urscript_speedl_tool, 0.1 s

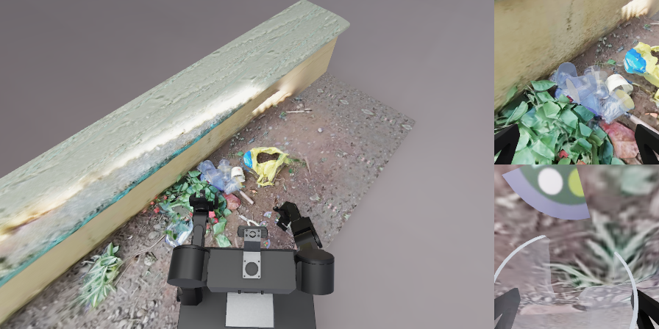R 288 1553 549, 23 95 -21, 68 0 74, 95. L -193 1271 609, 1 38 92, 100 4 -3, 99. Camera 1596, 2 85 53, 100 -2 0

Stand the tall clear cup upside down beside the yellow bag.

speedl(in_tool([-0.006, -0.005, 0.008, 0.04, 0.76, -0.01]), a=5) # right
rq_move(8) # right
speedl(in_tool([0.000, 0.000, 0.000, 0.00, 0.00, 0.00]), a=5) # left
rq_move(3) # left
